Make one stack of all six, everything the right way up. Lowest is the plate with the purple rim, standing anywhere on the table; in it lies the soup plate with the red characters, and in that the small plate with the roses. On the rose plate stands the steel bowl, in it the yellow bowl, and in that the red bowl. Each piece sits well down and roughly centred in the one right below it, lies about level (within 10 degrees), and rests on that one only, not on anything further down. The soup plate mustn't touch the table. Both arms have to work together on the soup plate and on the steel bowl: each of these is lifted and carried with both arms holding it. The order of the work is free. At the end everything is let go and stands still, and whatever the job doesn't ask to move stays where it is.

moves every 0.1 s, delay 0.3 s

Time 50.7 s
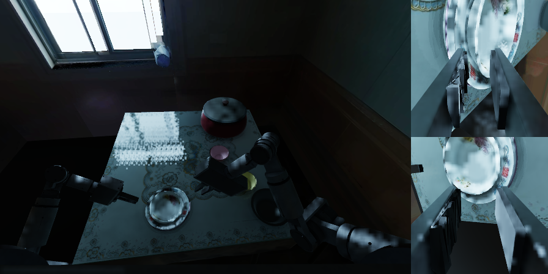C544 R494655336443582508581557490022e582652298 L423689342580559498559420501015e367669267 E500545

hold
R501501501500499499500e501499503
R504504503501497499500e508501507
R510509506504494499500e519504511
R517516510505492498500e530506515
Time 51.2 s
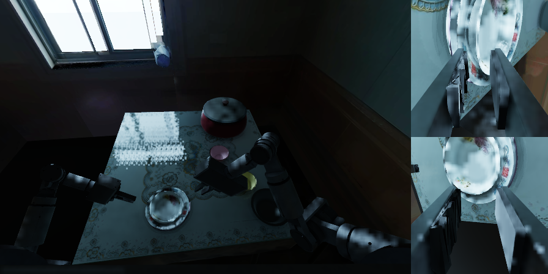C544 R494655336443582508581557490022e583653299 L421688342580559498559420501015e365668268 E500545

R523520512506490498500e538506519
R530524512506488497500e547505521
R537529512505487496500e555502523
R544531513505487497500e563499522
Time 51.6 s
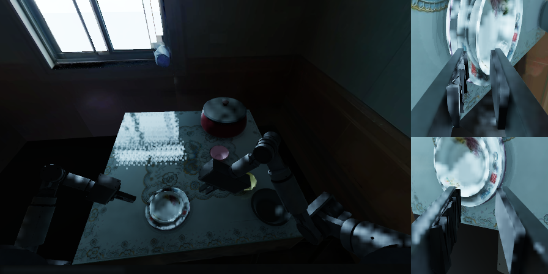C544 R500660339444582506583556502022e592654304 L421688342580559498559420501015e365668268 E500545

R553532511503487497500e569496519
R561532509501487496500e573491516
R566530508499489497500e576486512
R571527506497491498500e578481506
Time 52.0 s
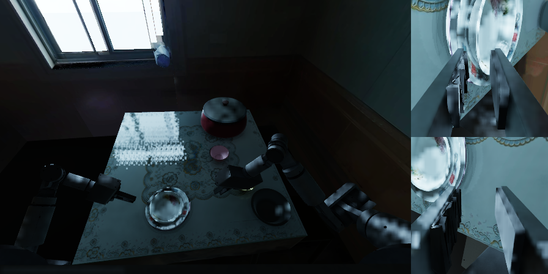C544 R516672344446584501582552524022e617654313 L421688342580559498559420501015e365668268 E500545

R576523504496493498500e579477499
R578518502495496500500e577473492
R577512501494499502500e575470485
R574506501494502503500e568467480
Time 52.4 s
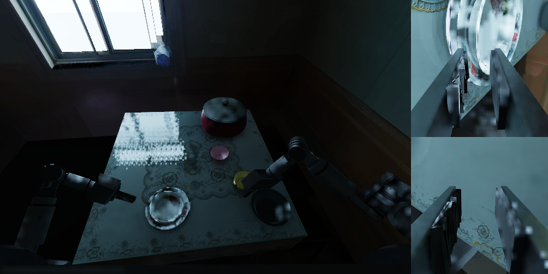C544 R545684346449585489578551537022e650647318 L421688342580559498559420501015e365668268 E500545

R571500501494505504500e563466475
R568496500495507504500e556467471
R563493501496509504500e548468468
R556491502497510505500e540470468
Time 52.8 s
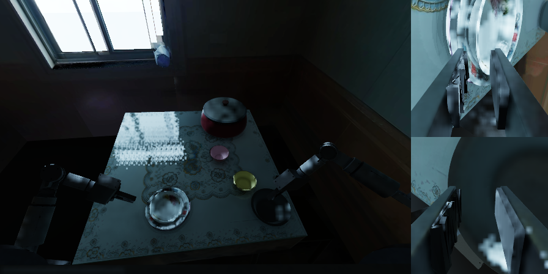C544 R577688346445581481575558532022e682634311 L421688342580559498559420501015e365668268 E500545

R549491503498509505500e533474469
R542491503498509504500e525478473
R534492503499508503500e519482477
R525494502500506502500e513486483
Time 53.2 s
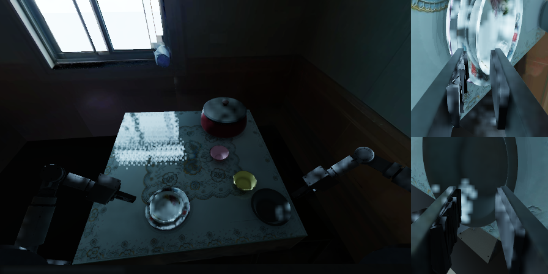C544 R603684347436575485573566519022e702621298 L421688342580559498559420501015e365668268 E500545

R514497501500504501500e507492490
R505499500e502498497
hold
hold
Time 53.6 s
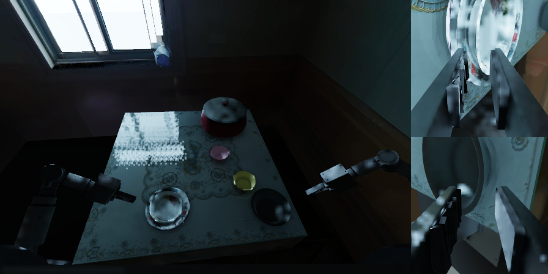C544 R615681348431572491571569510022e710614289 L421688342580559498559420501015e365668268 E500545

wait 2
L503500501e501500501
L513500503498499500500e504500504
L527500506496499499500e508499509
L539500508496500499500e512499513
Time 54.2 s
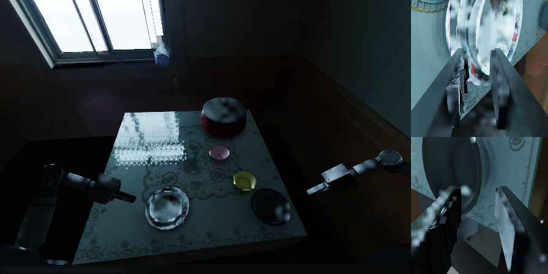C544 R616681348431572491571569510022e711613288 L422688342580559498559420501015e366668268 E500545

L550501509495500500500e515498517
L560500508495500501500e519497520
L568500506495500501500e522495523
L574500504494500502500e524493525
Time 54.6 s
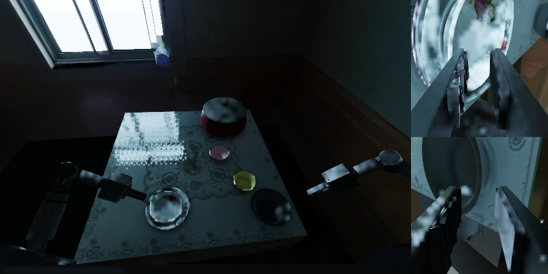C544 R616681348431572491571569510022e711613288 L436689346581559496559419507015e370668273 E500545

L578499501495500503500e527491528
L580499497496500503500e528489527
L580500493497499504500e530487527
L578500491499499505500e531485527
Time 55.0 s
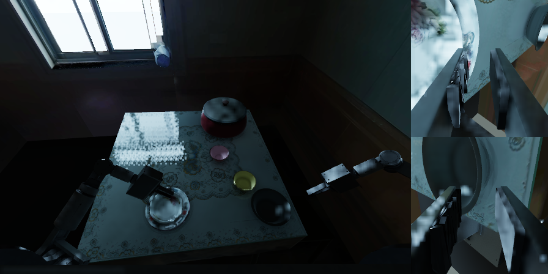C544 R616681348431572491571569510022e711613288 L467689349580560492561422514015e379665283 E500545

L573502489501499505500e531483527
L568503488502499505500e531481525
L563503487503499505500e531480523
L557503489505498504500e530479521
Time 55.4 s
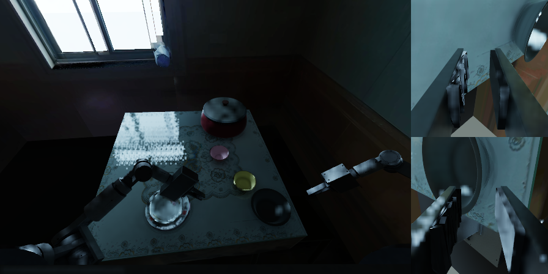C544 R616681348431572491571569510022e711613288 L502689346576565491565426519015e392659295 E500545

L549504491506498504500e527480518
L542505492506498503500e526480515
L537504494506499502500e523481513
L530503497506499502500e521482511
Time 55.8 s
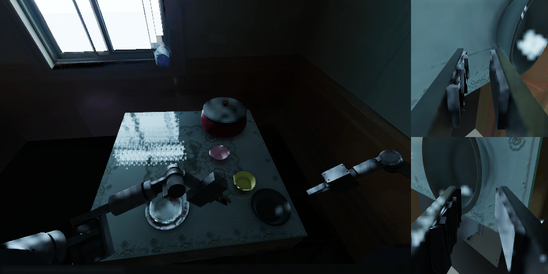C544 R616681348431572491571569510022e711613288 L529691342571570497569430517014e405651305 E500545

L524502498506499501500e516485508
L519502499505500500500e513488506
L513501500503500500500e509491504
L506500500e505495502
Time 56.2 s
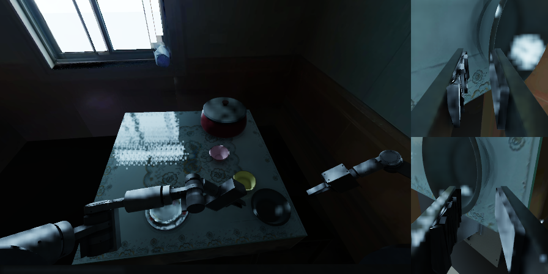C544 R616681348431572491571569510022e711613288 L544693340569572506571431512014e415643310 E500545

L502500500e501498501
hold
hold
hold
